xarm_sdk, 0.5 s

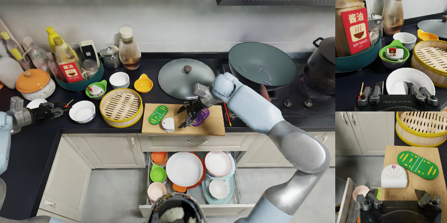R 530 -36 71, -2 58 -82, 100 3 0, 82. L 597 511 100, 70 -45 -55, -54 -84 1, 44. Camera 2 18 891, 58 0 -82, 0 -100 0
right.set_servo_cartesian([530.2, -35.9, 71.4, 179.8, -35.2, 91.9])
right.set_gripper_position(671)
left.set_servo_cartesian([596.6, 510.8, 99.8, 178.5, -56.5, -31.1])
left.set_gripper_position(358)

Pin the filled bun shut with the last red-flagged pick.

right.set_servo_cartesian([528.4, -34.7, 71.4, 180.0, -35.1, 92.0])
left.set_servo_cartesian([604.3, 558.1, 75.8, 179.0, -55.4, -24.5])
left.set_gripper_position(342)
